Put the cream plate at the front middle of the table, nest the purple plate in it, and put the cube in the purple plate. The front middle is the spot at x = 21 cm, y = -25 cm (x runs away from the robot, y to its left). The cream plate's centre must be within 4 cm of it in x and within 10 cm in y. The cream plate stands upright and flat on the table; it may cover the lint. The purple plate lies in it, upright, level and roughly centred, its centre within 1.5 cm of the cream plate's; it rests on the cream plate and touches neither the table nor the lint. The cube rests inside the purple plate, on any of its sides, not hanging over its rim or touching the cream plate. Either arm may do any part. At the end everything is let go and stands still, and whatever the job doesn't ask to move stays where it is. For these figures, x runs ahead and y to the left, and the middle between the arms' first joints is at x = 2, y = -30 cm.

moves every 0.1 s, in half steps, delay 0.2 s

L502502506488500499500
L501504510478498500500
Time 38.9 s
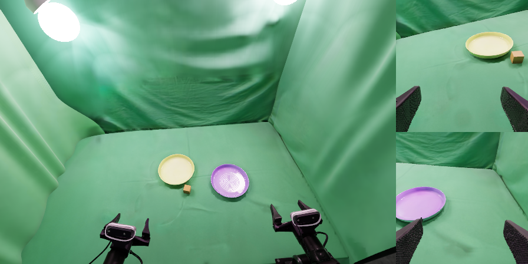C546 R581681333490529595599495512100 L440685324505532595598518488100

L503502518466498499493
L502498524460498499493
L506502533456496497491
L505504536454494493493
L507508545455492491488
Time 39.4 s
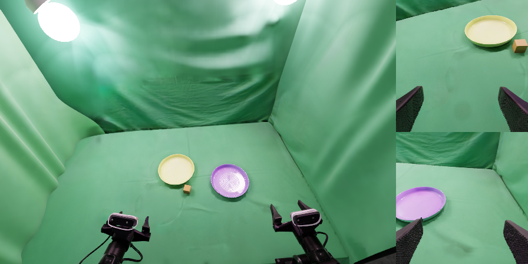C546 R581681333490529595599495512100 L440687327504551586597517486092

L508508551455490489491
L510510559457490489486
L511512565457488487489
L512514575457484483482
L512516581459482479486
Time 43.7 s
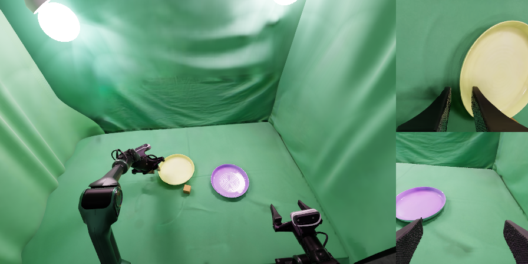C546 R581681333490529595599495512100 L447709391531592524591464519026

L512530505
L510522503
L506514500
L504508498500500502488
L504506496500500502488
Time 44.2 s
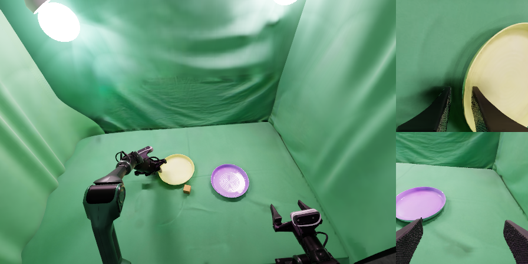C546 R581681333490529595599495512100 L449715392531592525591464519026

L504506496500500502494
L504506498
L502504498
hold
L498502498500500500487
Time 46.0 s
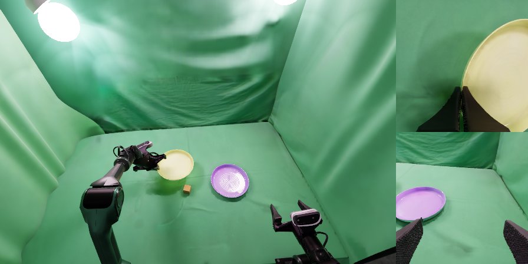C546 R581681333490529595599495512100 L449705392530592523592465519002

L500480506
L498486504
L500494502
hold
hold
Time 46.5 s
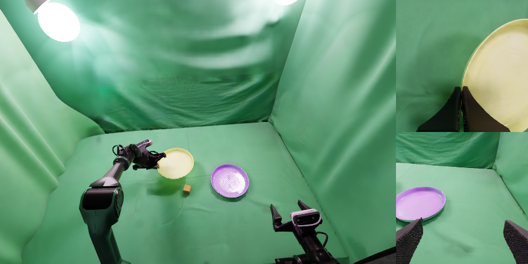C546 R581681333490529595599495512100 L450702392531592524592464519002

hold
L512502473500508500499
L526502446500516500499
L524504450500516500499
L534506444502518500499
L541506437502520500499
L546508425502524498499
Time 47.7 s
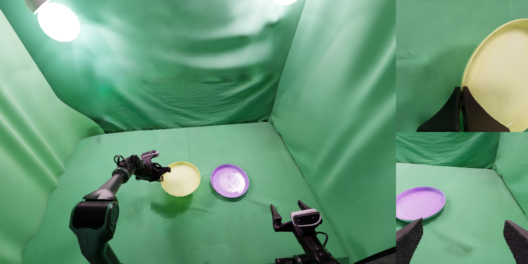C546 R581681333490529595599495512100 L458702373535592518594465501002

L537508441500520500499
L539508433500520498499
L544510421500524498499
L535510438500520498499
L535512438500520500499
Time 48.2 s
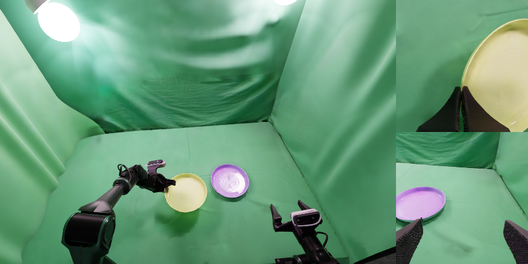C546 R581681333490529595599495512100 L465702359537592512593465487002

L537512433500520500499
L540514425500522500499
L537526431500520498499
L532534442500516498499
L525534456500512498499
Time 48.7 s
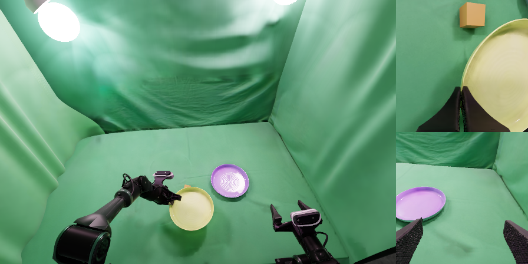C546 R581681333490529595599495512100 L473703345538592507590465473002

L516536473500508500499
L509536485
L505536492
L503532492
L503532492
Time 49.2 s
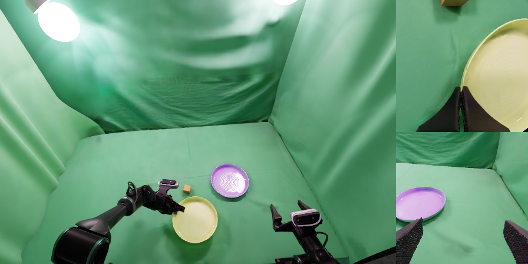C546 R581681333490529595599495512100 L476708339539592506587465467002

L503532490
L503532490
L503532490
L501534490
L501530490
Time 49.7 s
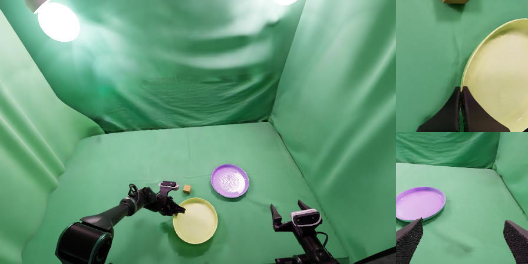C546 R581681333490529595599495512100 L476711339539592506587465466002

L501524488
L501518488
L501516488
L501516488
L501516488
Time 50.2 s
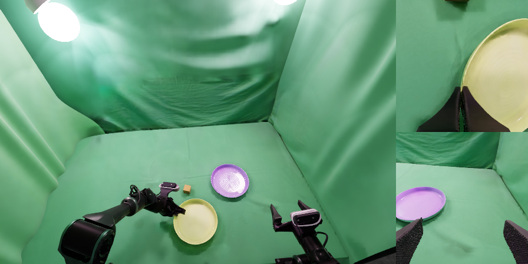C546 R581681333490529595599495512100 L476713339540592506587465466002

L501512492
L500508494
L500504498
hold
hold
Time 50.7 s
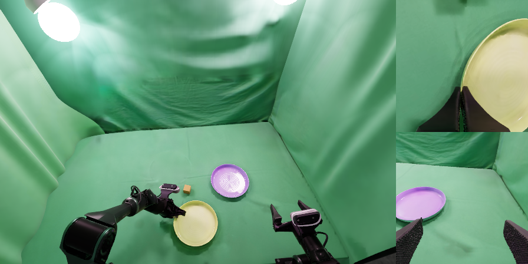C546 R581681333490529595599495512100 L477715338539592505587464467002

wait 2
R498502504488500499500 L500500500500500500521
R495506510478500498500 L500500500500500500521
R493506516466500499491 L500500500500500500513
R490506521458500499491
R490508527454500499488 L490476499
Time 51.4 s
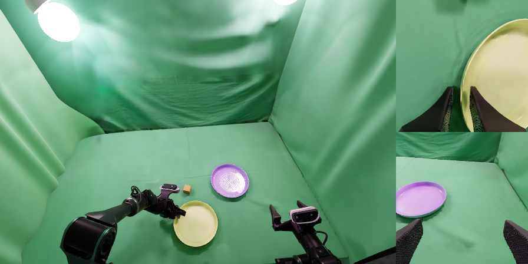C546 R581683334490537592599496513098 L477715338539592504587464467022

R487512533454500499492 L482452497
R485516537454500501486 L468428498504498498500
R481518541456500503490 L460416497506494498500
R486512531468500502495 L470438498506494498500
R483514535468500504487 L462452499512486497500
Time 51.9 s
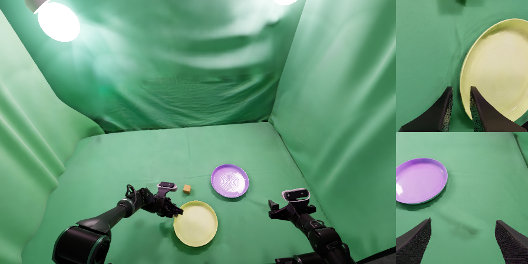C546 R579686339490565575599500513077 L474708337540592506587464467022

R481520545462500505487 L452460498522478496500
R474526558457502509478 L442462498528472496500
R471530568455504513483 L440466498530468496500
R469532572459504515473 L442470502530468496500
R468534574461504517480 L446474502528470498500
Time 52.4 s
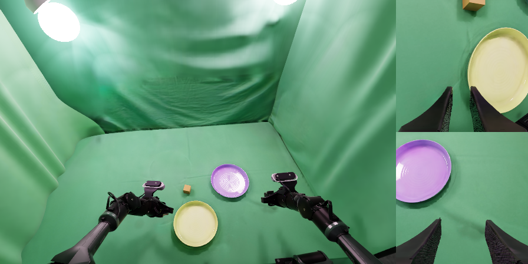C546 R574690348488583554599508511050 L465699336540589521590465474022

R474526558471502514491 L458480503522476500500
R474526556475502514500 L460484503520478499500
R476526556477502516500 L462486503520478499500
R476524554477502516500 L464486503518480501500
R481518545481502513500 L470488504516482501500
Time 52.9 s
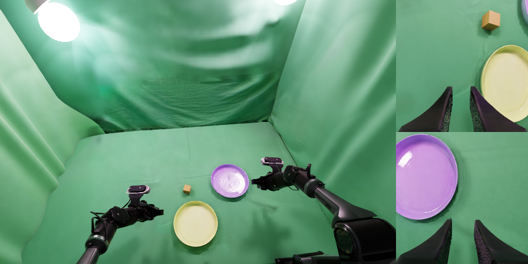C546 R568696361480592532598520504027 L455696335536583542593467486022

R483516535487502511500 L474490502512486501500
R488514529489502509500 L478492502510488501500
R490512525491500509500 L482492503510490503500
R492508521493500508500 L484492503508492503500
R493506519493500508500 L486492503508492501500
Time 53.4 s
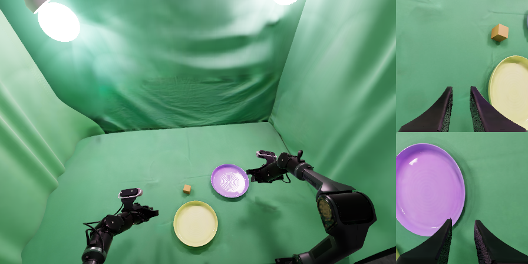C546 R564700370473593523596528499027 L450695335531580552595468493022

R493506518494500506500 L486494501506492500500
R495506516496498506500 L488494501506492500500
R495508516496498506500 L488494501506492502500
R495506512496500504500 L490494503506494500500
R497504508 L490494503504494500500
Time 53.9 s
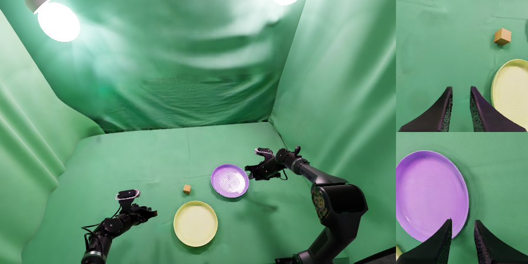C546 R562702374469593520595532498027 L449694335529579555595469495022

R500500504 L492494501
L494494502
L496494502
L496496502
L496496502
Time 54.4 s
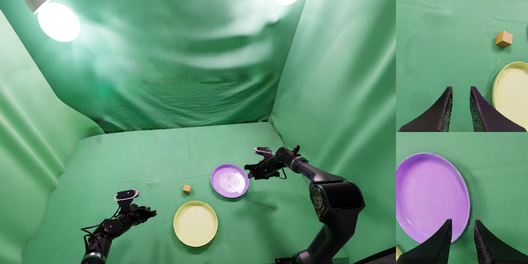C546 R562702375468593519594533498027 L448694335528578556595469497022

L496498502
hold
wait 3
R498524506
R497548512
R495562514
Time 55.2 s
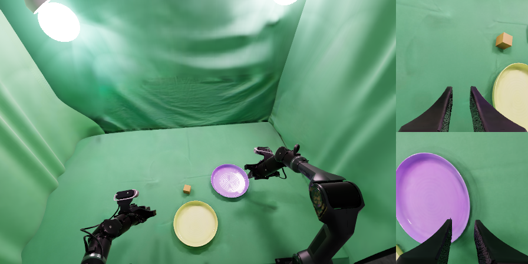C546 R562703375468593518594533497027 L448694336527577557595469497022

R493564516
R491552511
R489540507
R488530505
R488528503
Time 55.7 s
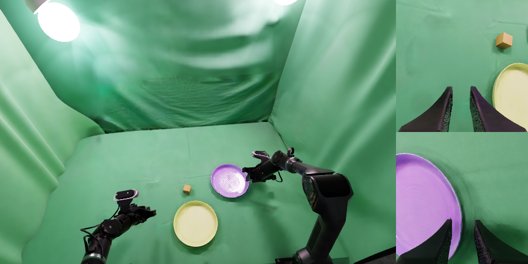C546 R562713377467593517594534495027 L448694336527577557595469497022

R490518501
R494512500
R496506498502496500486
R496504498502496500486
R496504498502496498493
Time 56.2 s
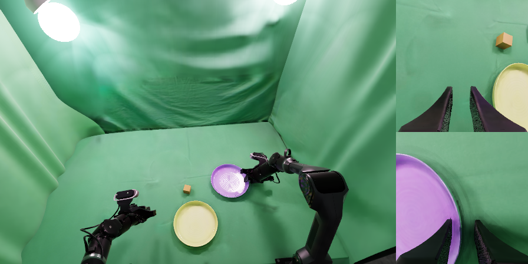C546 R560717378467593518594534495023 L448694336527577557595469497022

R496504496
R498504498
hold
R500502498500498500486
R500500500500498500486
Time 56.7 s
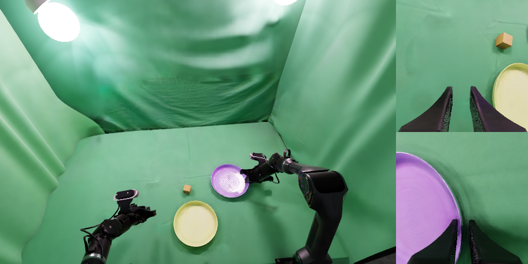C546 R560717378467593518594534496013 L448694336527577557595469497022

R502500500500500500494
R500500498500500500494
R500500498500500500494
R500476498
R502452500
R500424500
R498404504
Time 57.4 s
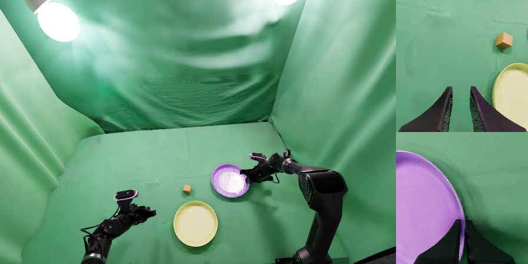C546 R560717378467593518594534497006 L448694336527577557595469497022

R498424504
R498454502
R498478500
R498482502
R498482504
